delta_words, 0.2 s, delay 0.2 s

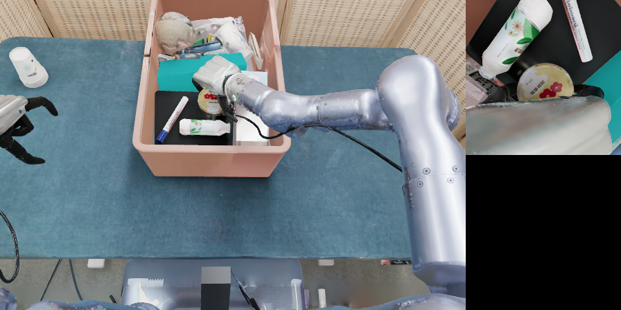R -3 685 516, 0 100 0, -68 0 73, 73, tips -1 85 131, -10 146 143, -21 77 98, -34 85 78, -49 82 69. L -322 586 342, 43 90 10, 9 -16 98, 89, tips -11 74 138, -1 150 141, 12 80 93, 28 85 80, 45 83 72. Camera 845, 5 88 47, 100 -6 0

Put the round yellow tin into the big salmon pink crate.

R left 1 down 9 away 1 tipaway 0 close 45t500500500i500500500 L right 0 open 7t500500500i500500500
